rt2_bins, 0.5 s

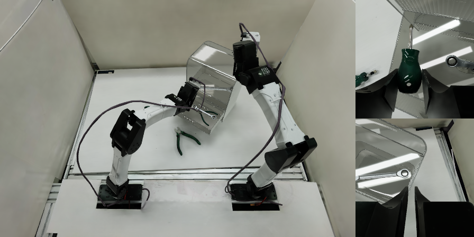R 417 -240 373, 86 -28 -44, -24 -96 13, 10. L 437 7 115, 75 -9 -65, -34 -90 -27, 34. Camera -184 13 956, 53 2 -85, 0 -100 -3

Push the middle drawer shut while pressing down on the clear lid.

0 182 115 122 144 115 88 229 129 128 120 128 128 128 255
